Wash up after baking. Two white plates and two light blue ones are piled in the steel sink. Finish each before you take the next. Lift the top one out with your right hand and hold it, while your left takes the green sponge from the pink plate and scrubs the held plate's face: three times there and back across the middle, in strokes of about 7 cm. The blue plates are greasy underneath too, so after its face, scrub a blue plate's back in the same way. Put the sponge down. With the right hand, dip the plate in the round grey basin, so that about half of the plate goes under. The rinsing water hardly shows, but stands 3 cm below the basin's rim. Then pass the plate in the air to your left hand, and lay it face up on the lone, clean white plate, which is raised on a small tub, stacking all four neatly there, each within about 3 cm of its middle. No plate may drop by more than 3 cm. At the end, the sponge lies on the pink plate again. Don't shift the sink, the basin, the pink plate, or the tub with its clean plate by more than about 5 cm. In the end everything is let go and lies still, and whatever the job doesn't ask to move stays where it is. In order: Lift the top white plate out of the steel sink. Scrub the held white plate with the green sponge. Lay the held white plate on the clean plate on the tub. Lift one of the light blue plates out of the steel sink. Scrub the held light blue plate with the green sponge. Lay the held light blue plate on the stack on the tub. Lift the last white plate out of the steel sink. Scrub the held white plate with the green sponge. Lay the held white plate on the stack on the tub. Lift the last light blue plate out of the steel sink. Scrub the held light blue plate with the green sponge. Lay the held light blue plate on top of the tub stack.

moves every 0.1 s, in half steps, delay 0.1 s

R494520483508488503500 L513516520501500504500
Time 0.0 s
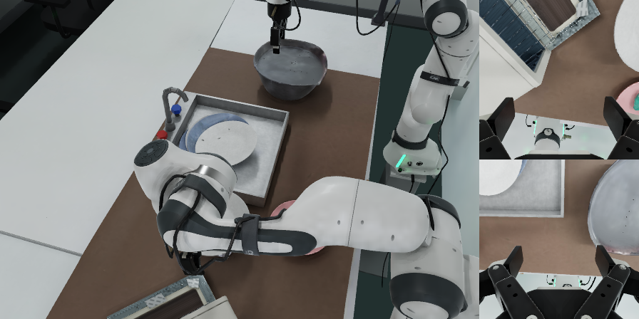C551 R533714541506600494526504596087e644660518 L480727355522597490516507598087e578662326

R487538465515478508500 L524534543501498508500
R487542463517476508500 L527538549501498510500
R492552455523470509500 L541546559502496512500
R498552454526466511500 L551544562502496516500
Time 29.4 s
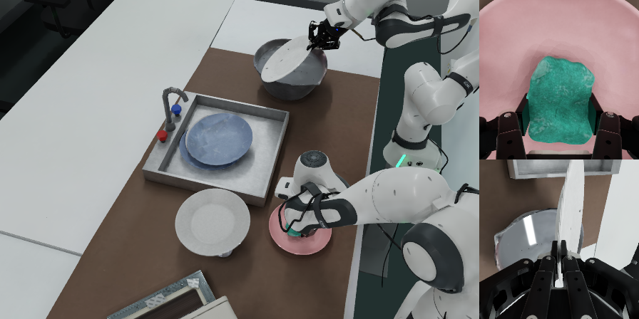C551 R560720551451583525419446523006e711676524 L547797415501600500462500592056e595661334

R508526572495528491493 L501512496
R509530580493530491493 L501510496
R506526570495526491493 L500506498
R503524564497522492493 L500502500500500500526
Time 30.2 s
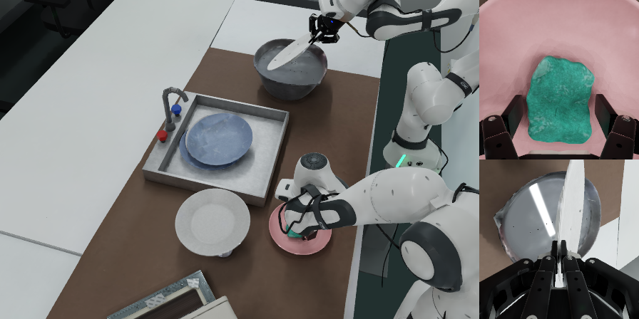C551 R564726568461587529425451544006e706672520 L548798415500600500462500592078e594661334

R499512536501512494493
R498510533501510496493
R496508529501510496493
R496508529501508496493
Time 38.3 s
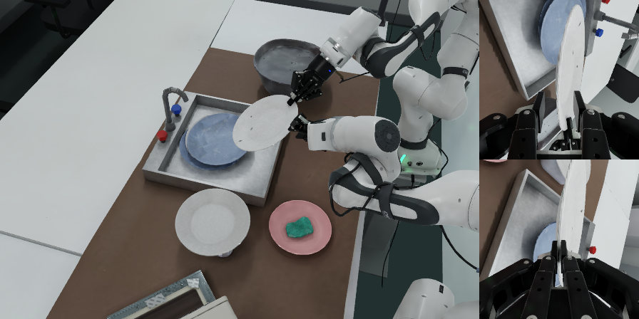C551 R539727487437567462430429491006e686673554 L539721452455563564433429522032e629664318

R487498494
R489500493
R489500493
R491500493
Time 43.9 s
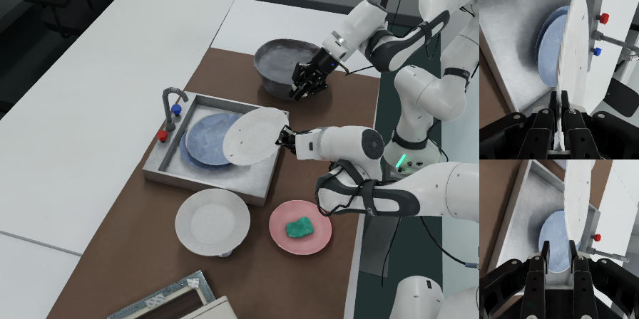C551 R541725492438573473426434492026e691671547 L527735452445562557436426519006e627665331

R415558514529536490500 L459542439497474521494
R413564512527536492500 L459542439497474521494
R419562511525534494500 L462536445497476521494
R420570505522536499500 L464534444497476523494
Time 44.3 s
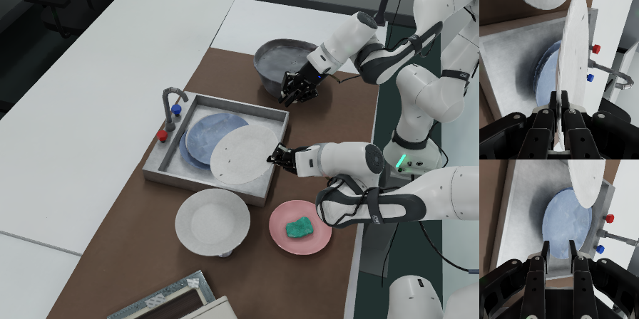C551 R533733493440579492421439497026e682663533 L521743442434558547440421514006e635670338

R421576499519536503500 L464534442499474522494
R424578492517534506500 L466530446499476522494
R429586484514532510500 L468530446499476522494
R430590479510532513500 L469528448499476522494
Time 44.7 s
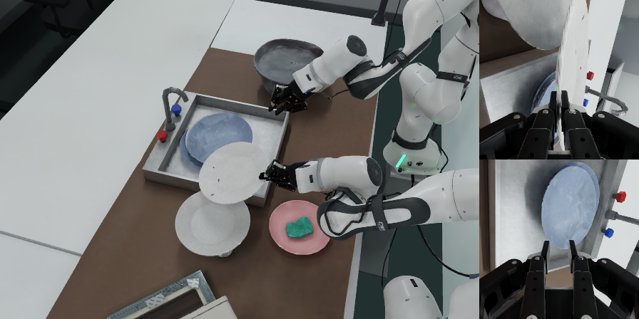C551 R526743494440579511421439505026e671659520 L515750432424554537445417509006e643677346

R434594473506532513500 L470528448499478524494
R438598472504528514500 L471526450499478524494
R438602474504526512500 L471526450499478524494
R442598476504524512500 L474524455499480524494
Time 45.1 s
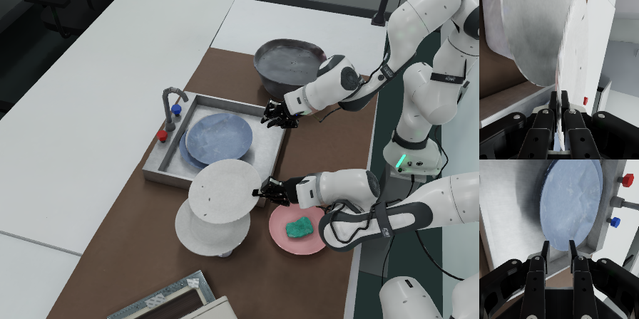C551 R520755492438574525426434515026e658658513 L509757421417549526450413504006e650687354

R449578479503518510500 L482516474499486520494
R455570482501510506500 L485512482499488518494
R460562487499504504500 L491510491500492516494
R466558491 L491512495502492514494
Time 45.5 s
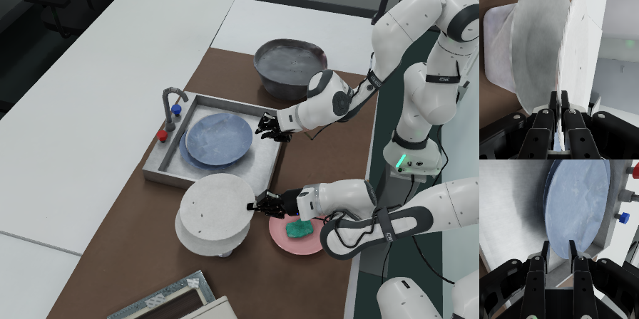C551 R516766491438572532430431520026e646659510 L505761412411543516457410501006e654697360

R471554492 L494512499502494512494
R475550491499500504500 L497510505501496510494
R477544491 L497508508501496510494
R477542491 L500508512501498508494
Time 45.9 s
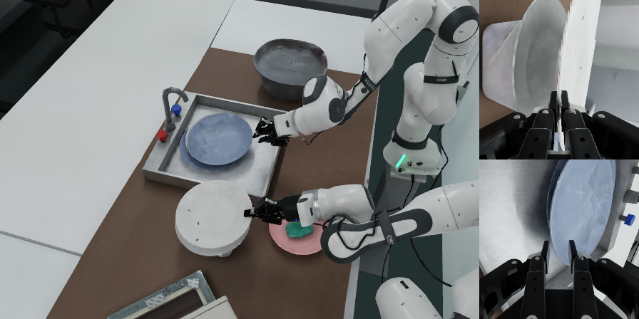C551 R514771491438571533431430520026e641660509 L503763408409539511461408500006e656703364

R477540491 L502510514501498508494
R477540491 L502512514501498508494
R477540493 L502512512501498506494
R479536493 L502510516
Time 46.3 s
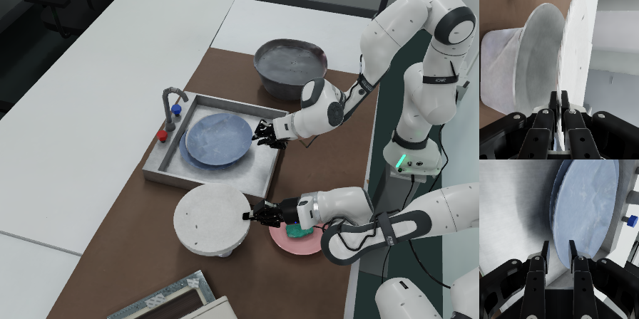C551 R514774491438571533431430520026e638661509 L502764406408537509463407499006e657707365

R481530493 L505506520
R483526492 L506506525
R483522492 L508506527
R485522492 L508506527
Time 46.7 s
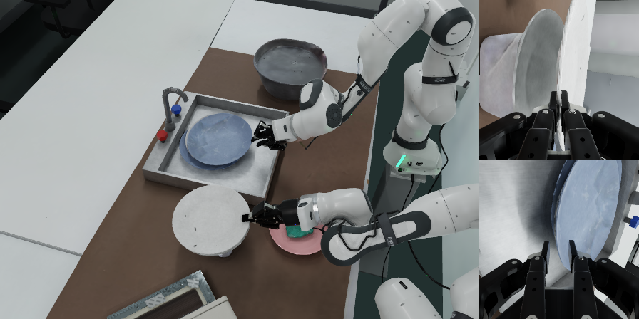C551 R513775491438571533431430520026e637661509 L502764405407536508464407499006e658708366

R485522492 L508506527
R487520492 L508506527
R489516493 L506502525
R491508493 L502498518
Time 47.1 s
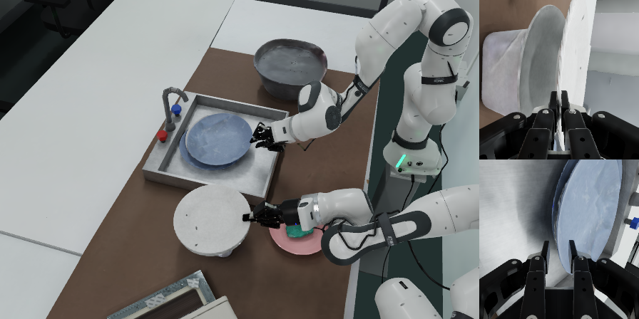C551 R512777491437570533432430520026e635662509 L503765406407536509464407499006e658709366

R497502494 L499498510
R501498496
R504496497
R506496497
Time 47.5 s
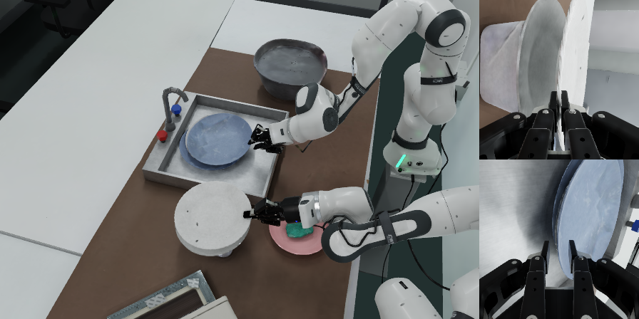C551 R510779490437571533432430521026e633663509 L503765408407535509465406499006e659711366

R504496499
R504496501
R504496501
R504496501
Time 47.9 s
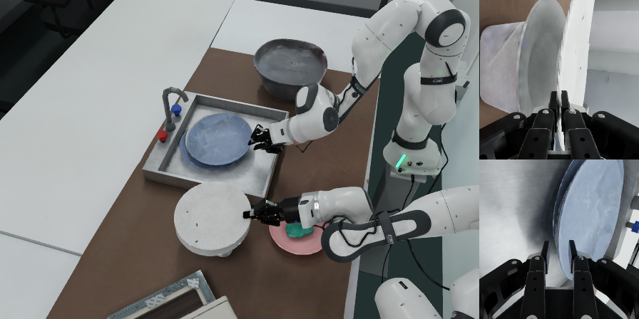C551 R510779490437571532432430521026e633663509 L503765408407535509465406499006e659711366

R504496501
R504496501
R504496501 L500510502499500494494
R504496501 L498522502501502490494
R505496503 L497530505500502486494
R506498503 L495540507499502480494
R506500503 L497536508499504482494
R504502501 L501530508500504484494
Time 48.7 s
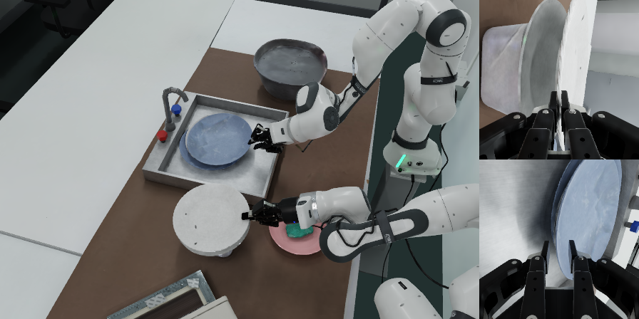C551 R511778490437570532432430521026e633663509 L501766408407537508463407498006e657710368

L505524507498506486494
L507518507496506488494
L509516507497508490514
L507514507497508490505
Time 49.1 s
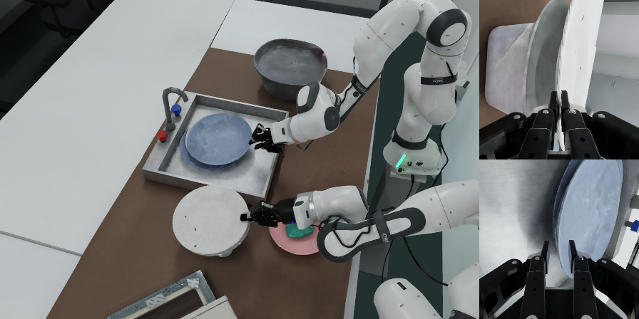C551 R511778490437571532432430521026e634662509 L501768408408539508461408497006e655708368

L507514507497506492505
L505512503499504492500
L502508502499502494500
hold
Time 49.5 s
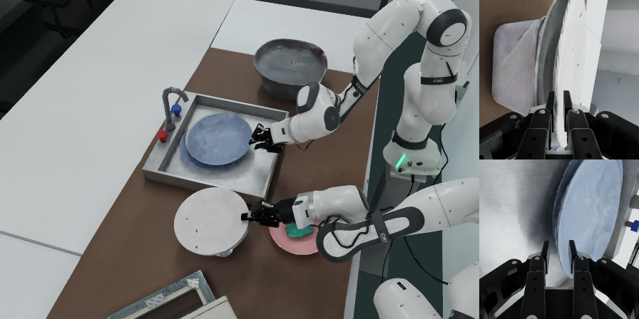C551 R511778490437571532432430521026e634662509 L502770409410542509458409499011e654705368

hold
hold
L501498496
L501498496
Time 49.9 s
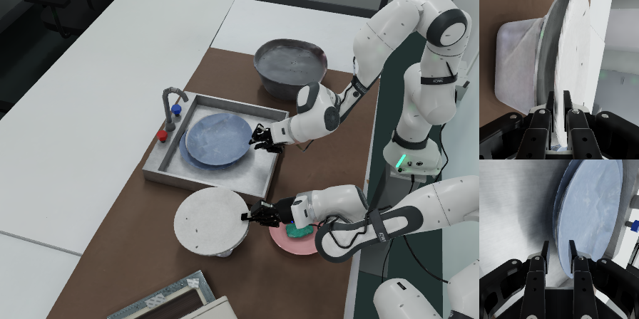C551 R511778490437571532432430521026e634662509 L502770409411544510456410499011e652702368

L501498496
L499496496500500498500
L497494496499500492500
L497496496498500484500
L502504498499500476500
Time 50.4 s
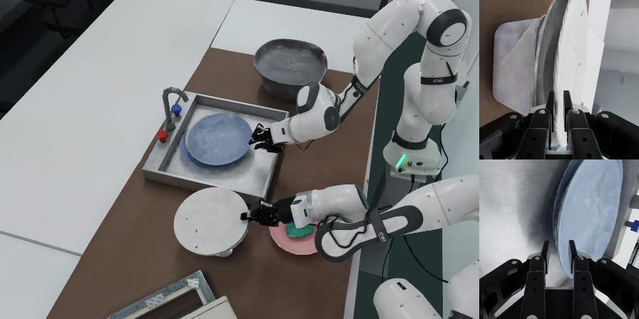C551 R511778490437571532432430521026e634662509 L501769409411544510456410500011e651701367

L508510499499500466500
L515512506501502462500
R491512505 L523510509500502460505
R481522511500502500500 L530510512500504460505
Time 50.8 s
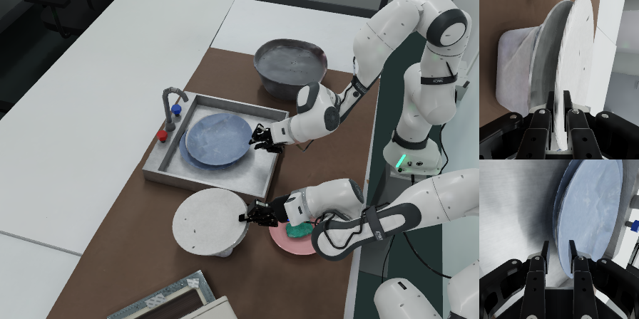C551 R511778490437571532432430521026e634662509 L500768407416554508446416501011e647692363

R476530513 L536502513501504464505
R468536515 L542494514502504469500e493454438
R463538511 L558476514496508474500e524474428
R461538507 L573460516493512479500
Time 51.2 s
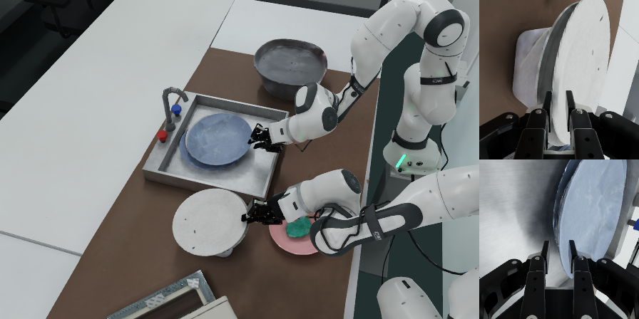C551 R510780492437571533432430520026e632663509 L503767407425566509434425503016e643682354

R466530503 L567460515496510484500
R471522498 L563476519489516481500
R479516495 L555494517483522480500
R483510494 L549508517477526477500
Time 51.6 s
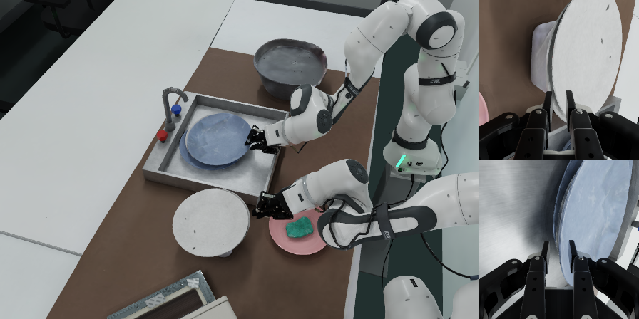C551 R507783494438571534431430520026e628665509 L512763408433573511427432511016e646678344

R485508496 L547516522476530473500
R485508496 L548524528476534469500
R487510496 L549530532475536467500
R492510497498500500473 L551534533477538465500
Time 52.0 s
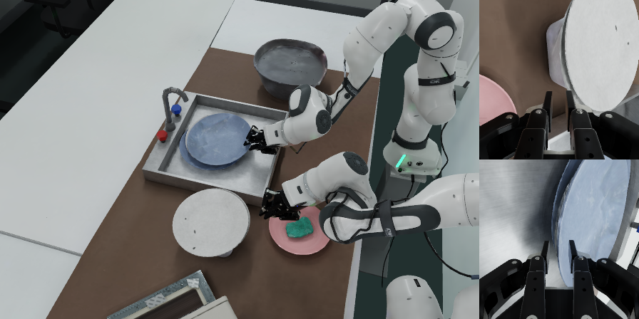C551 R506784493437570533432430521026e627665509 L517765409442581509424442531016e645676340

R494506499500500500473 L553536535477538465500
R498502498500500500476 L557536532479538465540
R500498500500500500492 L561536532481540464540
R502484500500500500495 L563536530481540464540
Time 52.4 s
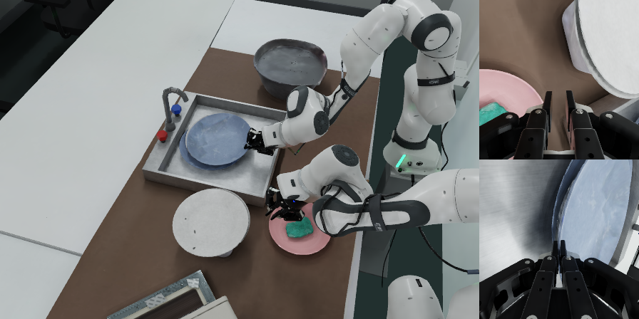C551 R505785493437571533432430521004e625666509 L523770411456589508425458551022e637670337

R504470499500500500495 L564536527483542466540
R504458499500500500495 L566538525483542466540
R508446501 L568538523485544468530
R511450505 L570540521487544467518
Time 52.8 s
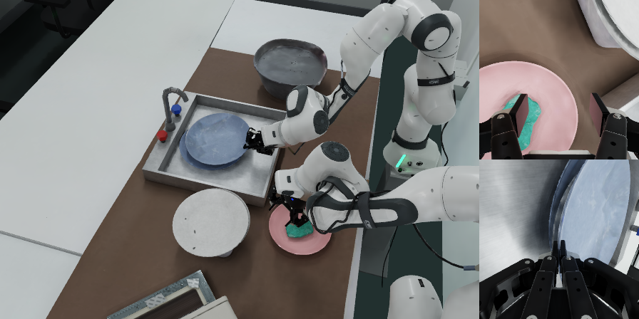C551 R504784492437570532433429522004e626666509 L530775413470595506432474569070e629666335

R515460504 L571538518487544467506
R517472506 L569536517488542469500
R519482505 L563530515490538471500
R519486505 L555524517492532475500
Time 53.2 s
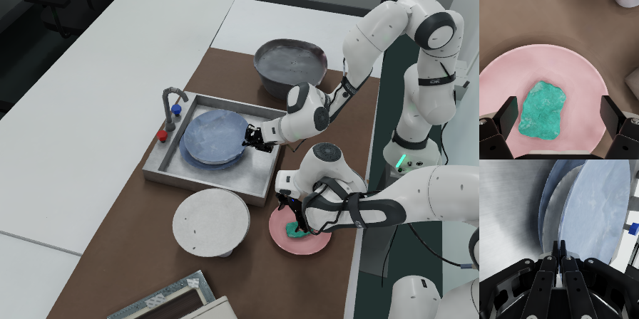C551 R503780492436570532434429522004e627665509 L538781413484599504446488583082e621663334

R519486505 L541514517496522482500
R519486505 L536512515496518484500
R517488506 L534508515496516486500
R513492504 L534508513496516486500
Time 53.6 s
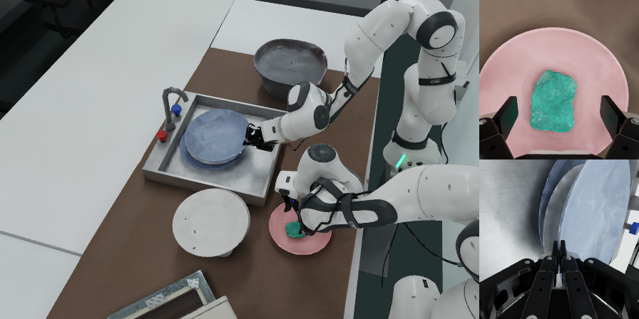C551 R504779492437571532432430522004e629664509 L542785413491600503455493589082e617662334

R508496503 L534506513496516486500
L534506513496516484500
L534506513494516485500
R496504499 L530504514496514486500
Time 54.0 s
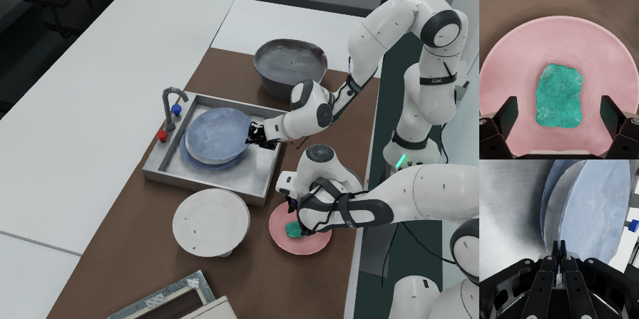C551 R506778493437571532432430521004e631663509 L545787413495600501462497592082e614662334

R496502499 L524500515497508490500
R496502499 L520498515499506492500
R496502499 L518496514499504494500
R496502499 L518494512499504494500
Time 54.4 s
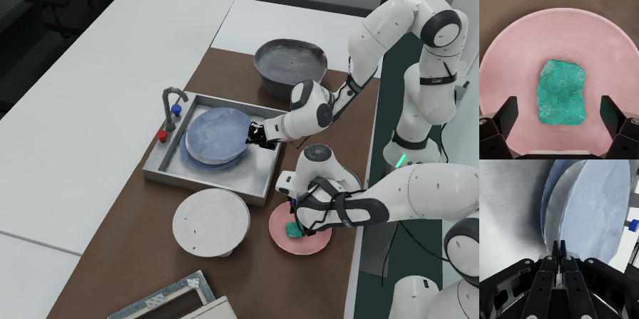C551 R506778493437571532432430521004e631663509 L546788413497600500465499594082e612661334

R496502499 L518494512499502494500
R496502499 L516494510
R496502499 L509496509
R496502499 L505498505
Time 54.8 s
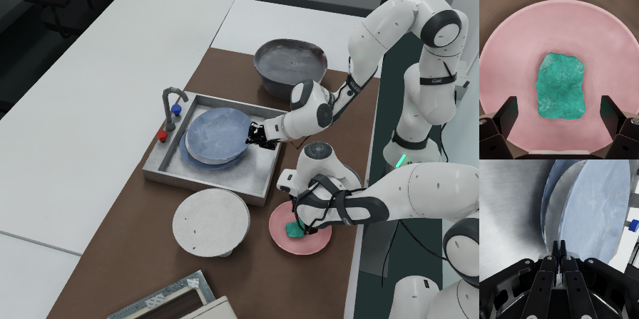C551 R506778493437571532432430521004e631663509 L547787414499600500466500594082e612661334

R494502499
R494502499
R494502499
R494502499
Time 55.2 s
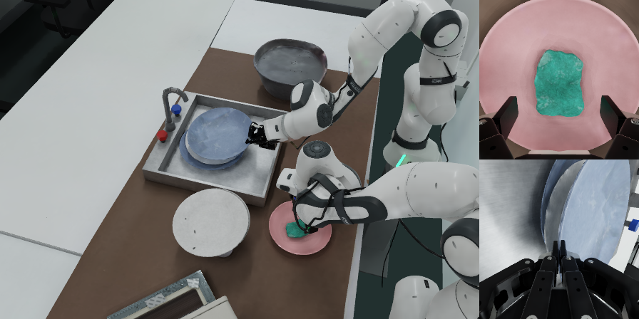C551 R506778493437571533432430521004e631663509 L548787415500600500466500594082e611661334

R496502499
hold
hold
hold
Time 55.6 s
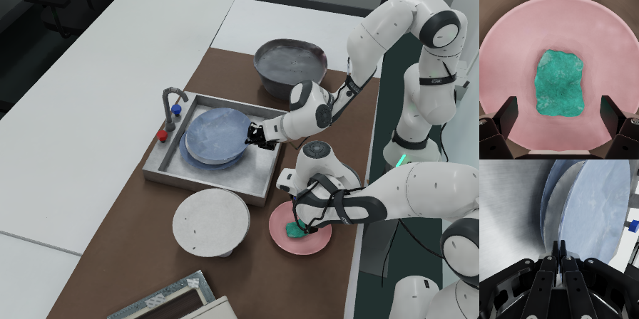C551 R506778493437571533432430521004e630664509 L548787415500600500466500594082e611661334

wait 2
R502470500 L502522500
R502440500 L502544500
R502440502 L502544500
R514430500508490499495 L498562498
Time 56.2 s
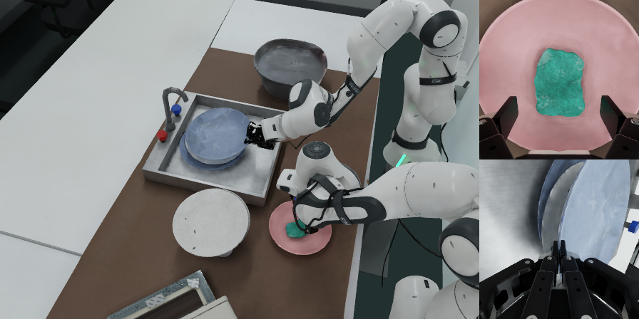C551 R505776492438572532431431522004e631663509 L548788415501600500466500594082e609661334

R530432500511482494495 L494572497
R542444498515478490495 L492560497
R550452497514474488495 L496544499
R556464496514474488495 L496526501
